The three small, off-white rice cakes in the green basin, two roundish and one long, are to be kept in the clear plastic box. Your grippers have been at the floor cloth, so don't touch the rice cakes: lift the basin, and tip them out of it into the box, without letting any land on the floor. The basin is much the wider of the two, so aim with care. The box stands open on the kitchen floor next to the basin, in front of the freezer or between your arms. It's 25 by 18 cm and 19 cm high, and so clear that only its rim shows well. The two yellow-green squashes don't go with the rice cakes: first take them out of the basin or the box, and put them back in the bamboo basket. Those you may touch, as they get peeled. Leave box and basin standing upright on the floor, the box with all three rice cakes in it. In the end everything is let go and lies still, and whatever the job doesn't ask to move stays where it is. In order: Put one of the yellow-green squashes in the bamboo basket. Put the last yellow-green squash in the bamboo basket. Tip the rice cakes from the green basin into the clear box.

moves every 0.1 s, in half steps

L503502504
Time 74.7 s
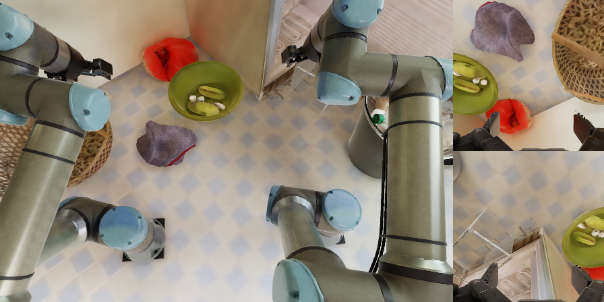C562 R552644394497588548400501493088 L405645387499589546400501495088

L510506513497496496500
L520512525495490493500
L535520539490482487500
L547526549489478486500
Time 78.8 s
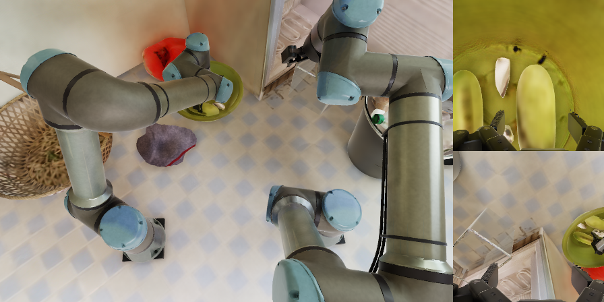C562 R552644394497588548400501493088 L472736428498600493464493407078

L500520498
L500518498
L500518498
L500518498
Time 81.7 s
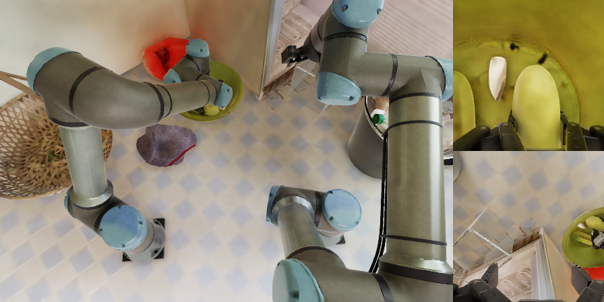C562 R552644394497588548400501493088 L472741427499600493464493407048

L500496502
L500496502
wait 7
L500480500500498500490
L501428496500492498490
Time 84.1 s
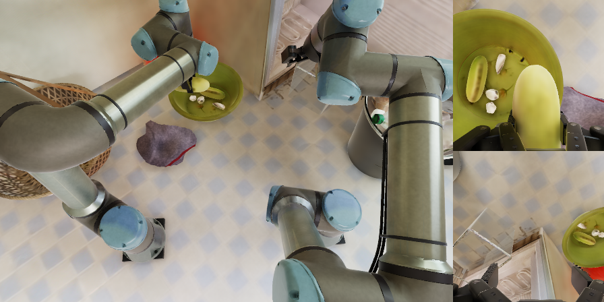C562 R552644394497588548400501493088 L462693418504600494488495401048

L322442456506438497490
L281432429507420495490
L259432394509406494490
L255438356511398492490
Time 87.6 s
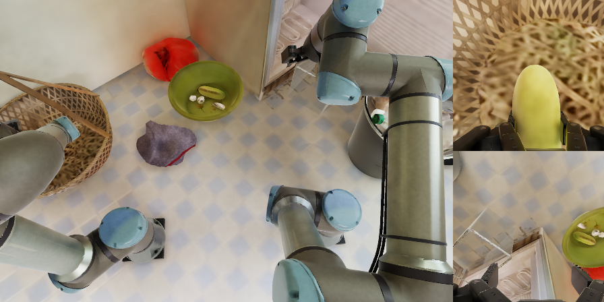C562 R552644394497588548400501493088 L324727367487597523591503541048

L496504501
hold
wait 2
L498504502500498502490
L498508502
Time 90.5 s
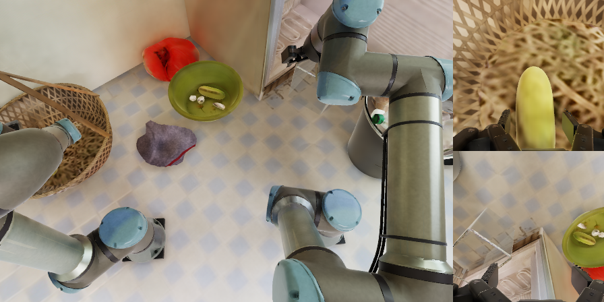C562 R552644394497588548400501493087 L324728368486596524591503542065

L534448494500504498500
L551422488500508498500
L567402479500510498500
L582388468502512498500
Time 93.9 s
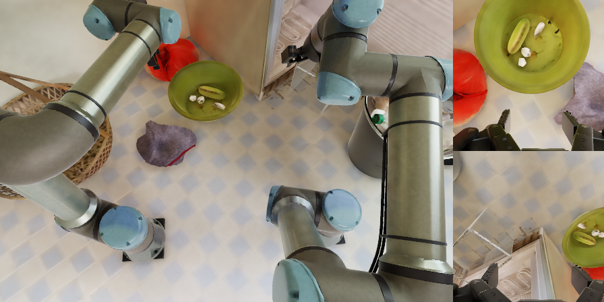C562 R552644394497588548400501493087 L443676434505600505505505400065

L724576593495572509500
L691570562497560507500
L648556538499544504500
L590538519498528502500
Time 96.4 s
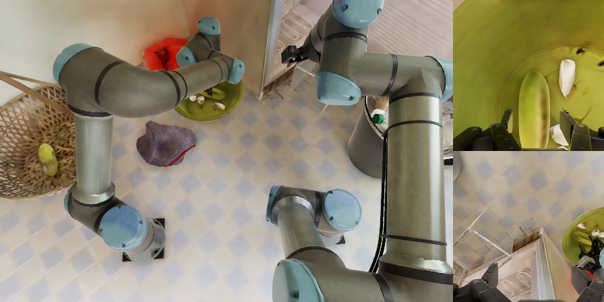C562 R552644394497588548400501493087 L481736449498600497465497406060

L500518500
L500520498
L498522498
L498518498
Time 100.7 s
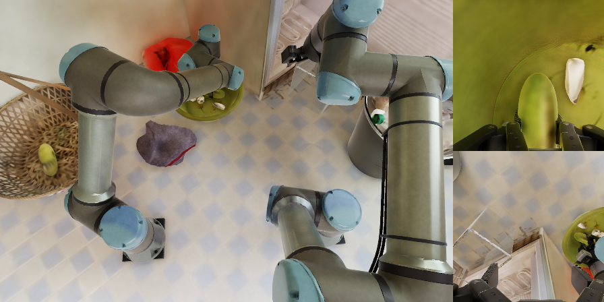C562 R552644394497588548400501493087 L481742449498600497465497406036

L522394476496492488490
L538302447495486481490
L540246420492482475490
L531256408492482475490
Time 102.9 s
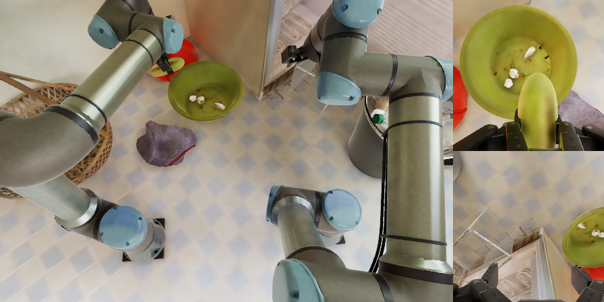C562 R552644394497588548400501493087 L442677423520598503530497405036

L231438358503394493490
L331464396501430496490
L346474378501428494490
L343484348503418493490
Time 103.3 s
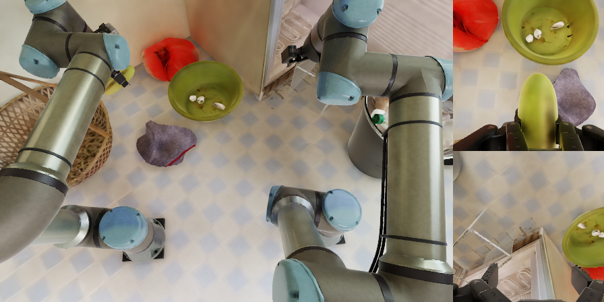C562 R552644394497588548400501493087 L407670401519597514573496432036

L304488281505386491490
L346504282506390489490
L382520288506396489490
L417528307506406489490
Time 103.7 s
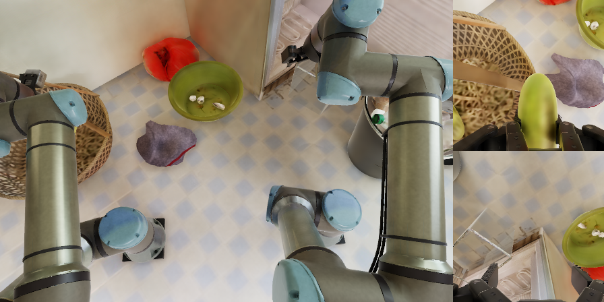C562 R552644394497588548400501493087 L379671362511595529599491494036

L444534333507418491490
L465534364507432493490
L480530402505450495490
L490520441504470497490
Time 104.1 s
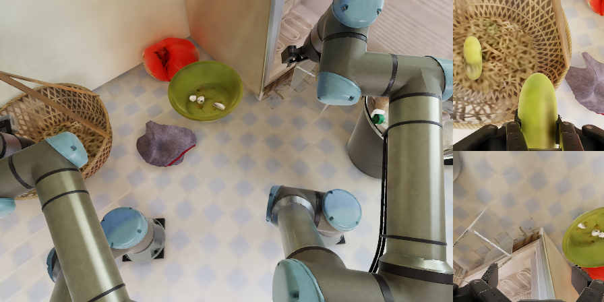C562 R552644394497588548400501493087 L373676339502594535593486533036

L496510474500486498490
L499504492
hold
hold
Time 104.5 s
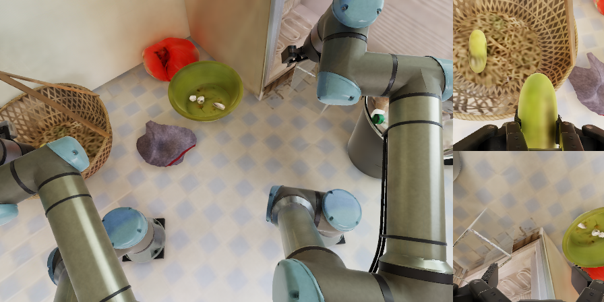C562 R552644394497588548400501493087 L373677337501594535592485536036

hold
L493502507
L478514528500494500490
L459532556498486498490
L438556581493478495490
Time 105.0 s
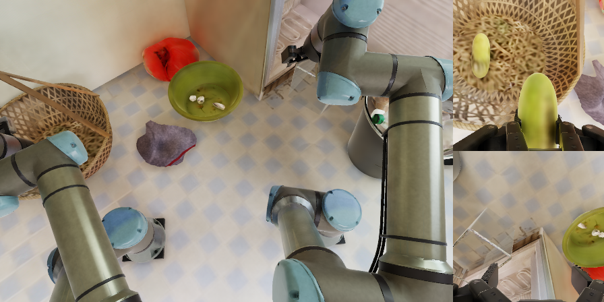C562 R552644394497588548400501493087 L368681343500594534590485541036

L427578597491476493490
L418602605491472493490
L418622603493470495490
L422636594493468495490
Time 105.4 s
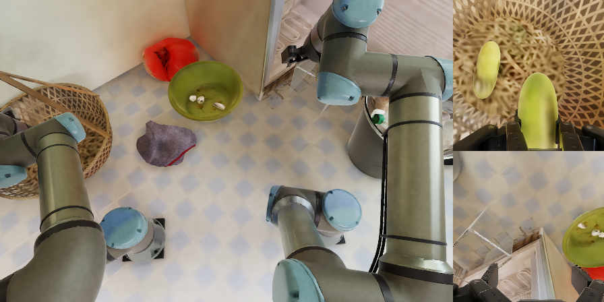C562 R552644394497588548400501493087 L353699362498596529580484557036

L434642580493470495490
L445638562493472495490
L457626544493476497490
L470600529493480497490
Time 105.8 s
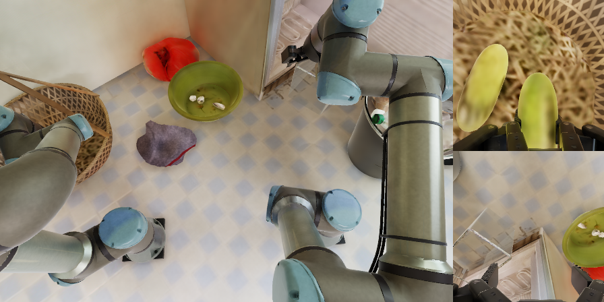C562 R552644394497588548400501493087 L343723374495597525569485571036

L482564515496488499490
L495528507
L498506502
hold
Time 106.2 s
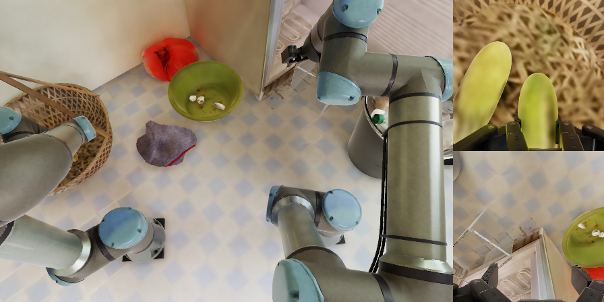C562 R552644394497588548400501493087 L342729375495597524566486574036

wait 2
L500506500
L500508500
L500512502
L500510502
L500510502
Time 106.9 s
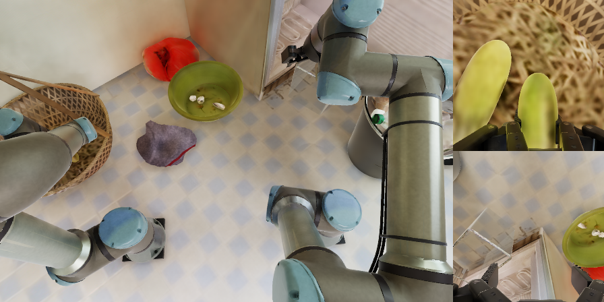C562 R552644394497588548400501493087 L342731375495597524566486573036

L500508500
L500508500
L500508502
L500506502
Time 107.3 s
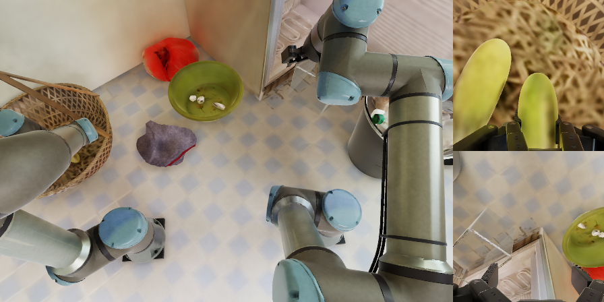C562 R552644394497588548400501493087 L342732375495597524566486573036

L500506502500498500524
L500506500500498500524
L500504500500500500524
L500502500500500500516
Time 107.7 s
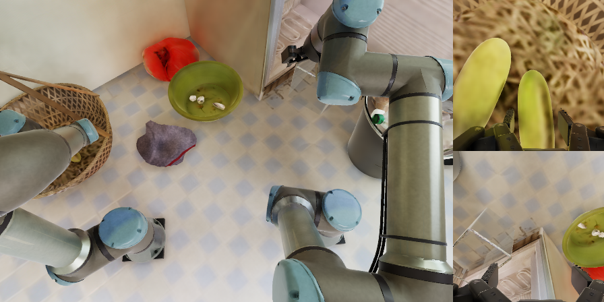C562 R552644394497588548400501493087 L342733376495597524566486574058

hold
hold
L502494498
L501486496
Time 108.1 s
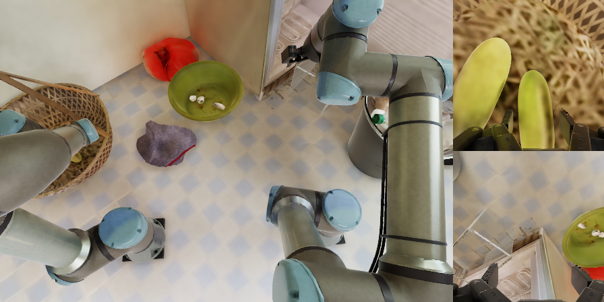C562 R552644394497588548400501493087 L342733375495597523566486574059

L501486496
L500492500
hold
hold
L500488500500502500500
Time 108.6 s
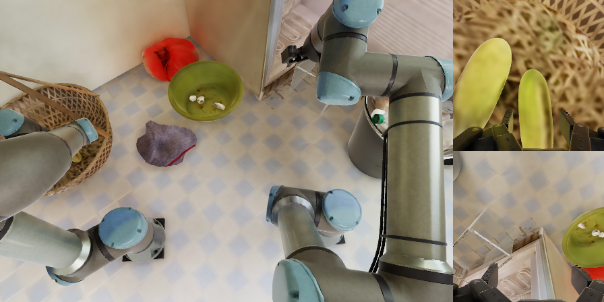C562 R552644394497588548400501493087 L342731375495597523566486574059

L507462493502508502500
L519424483504514501500
L533390466507520503500
L544366450507524503500
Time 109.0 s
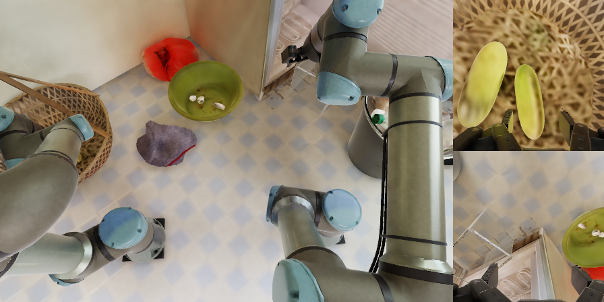C562 R552644394497588548400501493087 L346717371496597526573485567059

L556354432507528505500
L569352416507530505500
L579362402509532505500
L584378395509532505500
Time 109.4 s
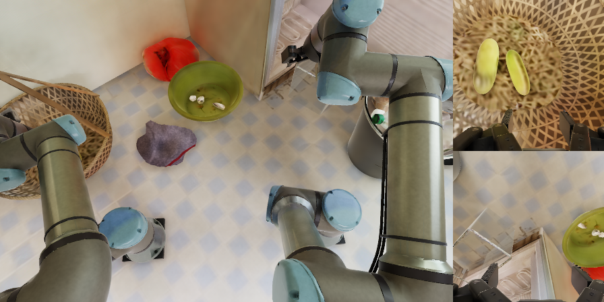C562 R552644394497588548400501493087 L359691355499595531585484551059

L580400394509528505500
L573424401507524505500
L558448421505518505500
L538470449503512504500
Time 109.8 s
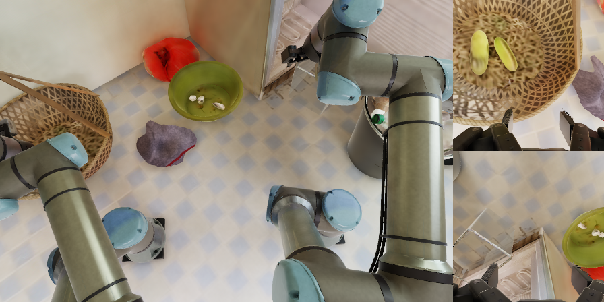C562 R552644394497588548400501493087 L372679338501594534592485537059

L517486479
L503494495
hold
hold
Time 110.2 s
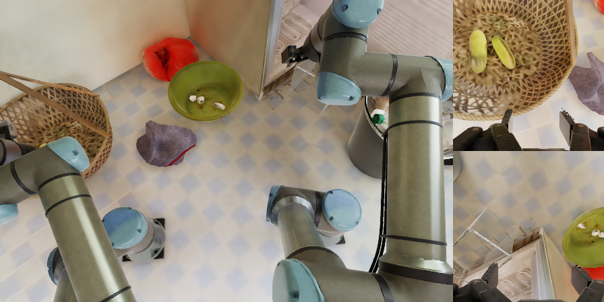C562 R552644394497588548400501493087 L373677337501594535592486536059

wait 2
R498502502
R496506511500504502500
R492514524503506506500
R486526537504510510500
R479534546504514513500
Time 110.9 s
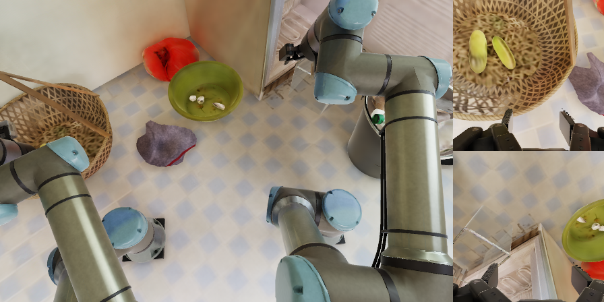C562 R550646399496587550400497498087 L373677337501594535592486536059

R472542553503518516500
R465550558505520519500
R458558562506520521500
R450566563506522523500
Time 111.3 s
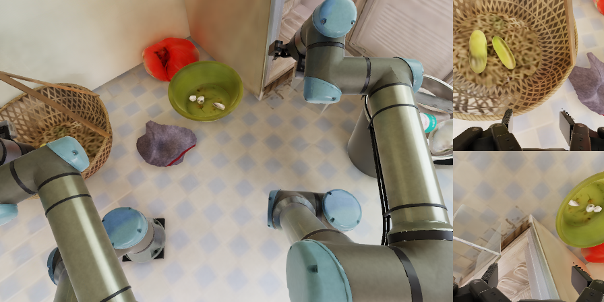C562 R545654409493585553401486508087 L373677337501594535592486536059

R443572560504524526500
R434580554503526530500
R429584546503528532500
R423588537504528534500
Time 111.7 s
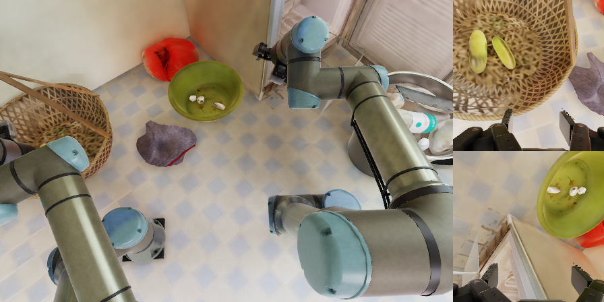C562 R534667419487581557408468523087 L373677337501594535592486536059

R419592528502528536500
R415592516500526538500
R414592504498526539500
R414590492498526539500
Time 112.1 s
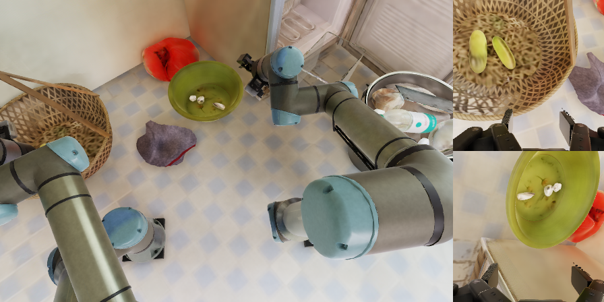C562 R519684423478576561423448538087 L373677337501594535592486536059

R417588479496526539500
R420582471496524539500
R424578460494522537500
R430572455492520538500
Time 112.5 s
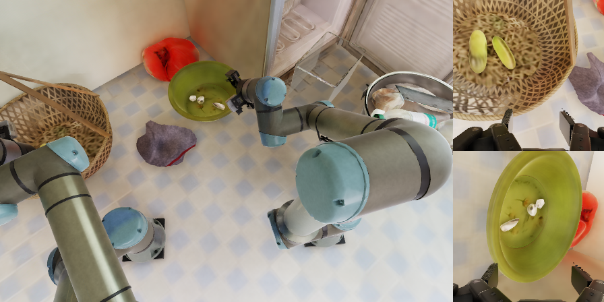C562 R502700417469571564448431551087 L373677337501594535592486536059

R437564448492518536500
R443556447491518534500
R450550443491516530500
R459544446490514528500
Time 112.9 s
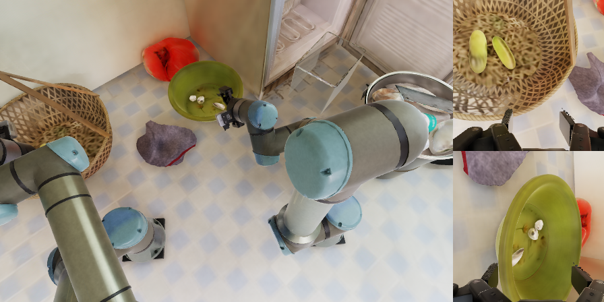C562 R492710408461566564470425559087 L373677337501594535592486536059

R465536449492510526500
R472528454493510521500
R478522463493508517500
R485516472494506513500
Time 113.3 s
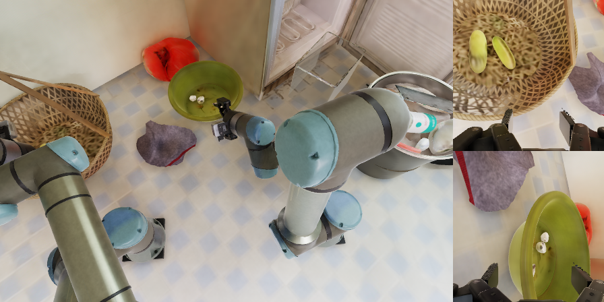C562 R487715400456564563483425564087 L373677337501594535592486536059

R491510483497502507500
R496504490
hold
hold
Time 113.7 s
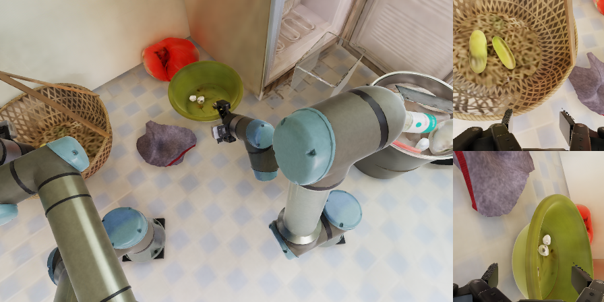C562 R487716398455563563485425565087 L373677337501594535592486536059

hold
hold
R495508507500500502468
R488514514498500502468
R485520519498500502469
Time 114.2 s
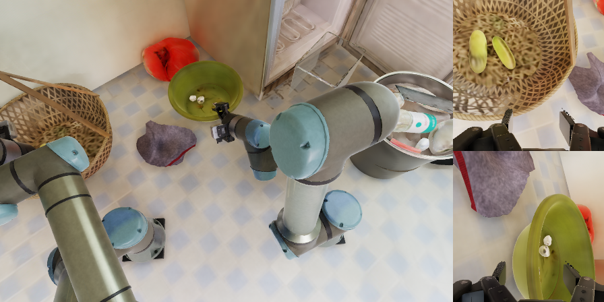C562 R485718400455563563486425565064 L373677337501594535592486536059

R485518519500500500484
R490514512
R490512512
R492510511
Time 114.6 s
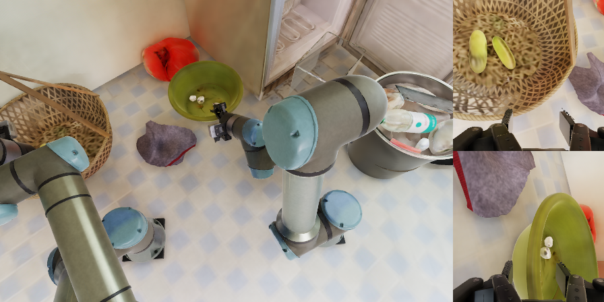C562 R483720402455563563486425565055 L373677337501594535592486536059

R490512514
R492510513
R492512511
R492510511
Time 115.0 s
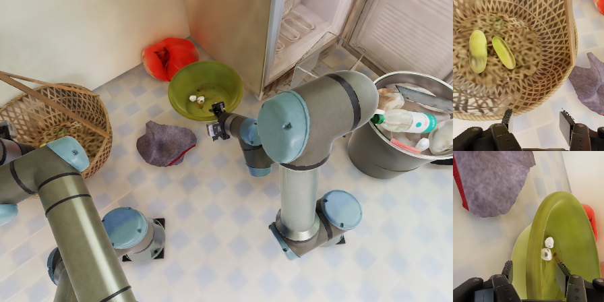C562 R482722404455563563486425565055 L373677337501594535592486536059

R491510510
R493508509
R495508509
R495506509
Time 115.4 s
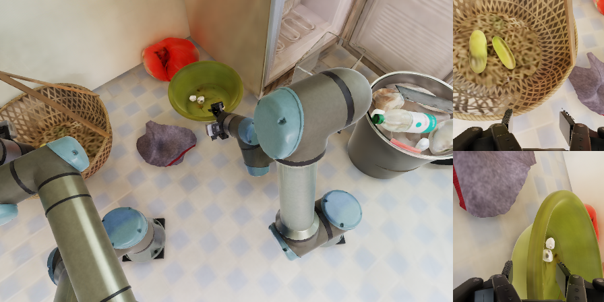C562 R481724406455563563486425565055 L373677337501594535592486536059

R495506509
R497504505
R497504505500500500474
R497504505500500500474
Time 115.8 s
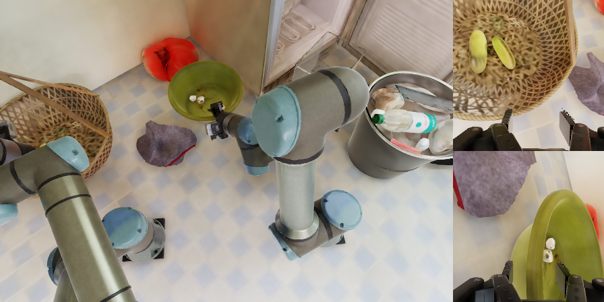C562 R480724406455563563486425565047 L373677337501594535592486536059

R497504505500500500475
R498502502500502500460
R498500502500502500471
R498498502500500500471
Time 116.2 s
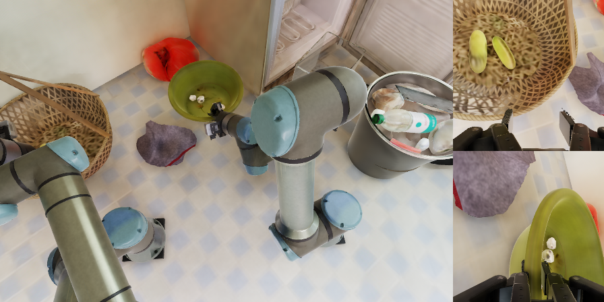C562 R480725407455563563486425565017 L373677337501594535592486536059

R498500500500500500483
R500500500500500500483
R500498500500500500483
R500488500
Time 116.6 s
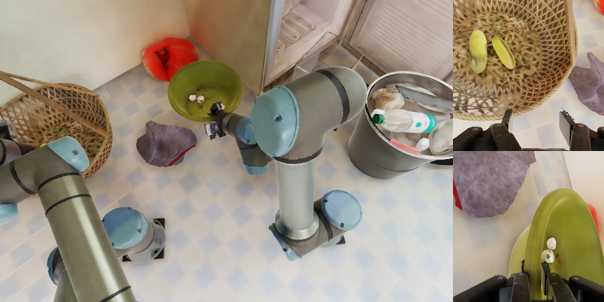C562 R480725407455563563486425565017 L373677337501594535592486536059

R500478500
R500480502
R500488502
hold
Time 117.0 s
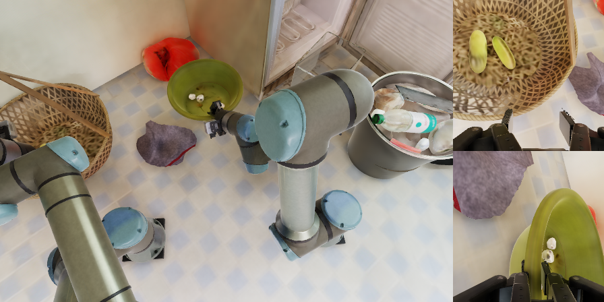C562 R480722407455564563485425565017 L373677337501594535592486536059

hold
R502494498500502500490
R504484489498506500490
R508472474496510499490
R513458455493512497490
R522448440493516495490
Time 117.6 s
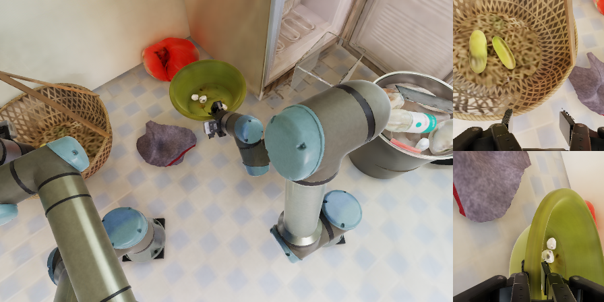C562 R482717402460566563489428568017 L373677337501594535592486536059

R532438426493520493490
R544434412494524491490
R557430401496524490490
R571434393498526490490
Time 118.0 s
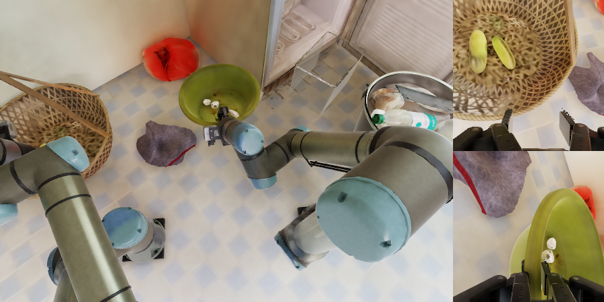C562 R491705385474571566495431572017 L373677337501594535592486536059

R585436391501526492490
R595442391503526491490
R604446396507524491490
R606454403509524490490
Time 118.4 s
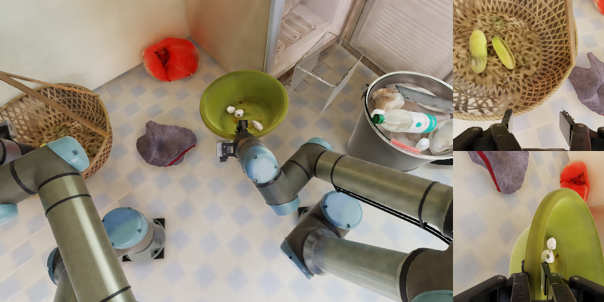C562 R506696368487571569502430571017 L373677337501594535592486536059

R605462414511522492490
R599470427511518494490
R589476441512514496490
R574482455510512496490
